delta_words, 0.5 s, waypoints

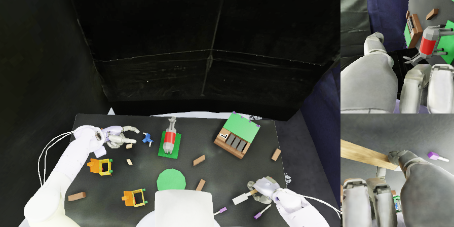R 418 1220 217, -16 99 -4, 22 -1 -97, 15, tips -37 -92 191, -35 -111 191, -18 -81 94, 4 -77 91, 19 -89 78. L -161 1050 424, 90 29 -32, 3 71 70, 95, tips -59 50 196, -60 162 193, -19 77 97, 5 76 97, 19 85 80. Camera 1285, 1 88 48, 100 -1 0

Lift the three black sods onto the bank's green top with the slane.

R left 4 down 1 away 2 ccw 1 close 15t500501500 L right 116 down 8 near 5 tipnear 12 cw 5 tipright 5
